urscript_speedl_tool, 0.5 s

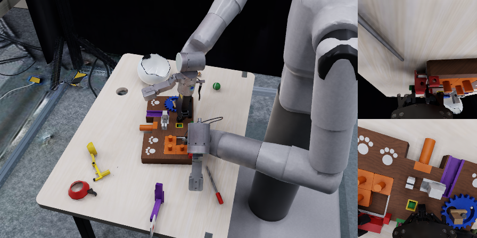R 3 946 903, -14 99 -4, -27 0 96, 0. L 65 937 786, 5 80 60, -100 2 6, 21. Camera 984, 0 72 69, 100 0 0

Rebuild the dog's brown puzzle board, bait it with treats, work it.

speedl(in_tool([0.000, 0.000, 0.000, 0.00, 0.00, 0.00]), a=5) # right
rq_move(255) # right
speedl(in_tool([0.001, 0.000, 0.000, 0.00, 0.00, -0.02]), a=5) # left
rq_move(255) # left
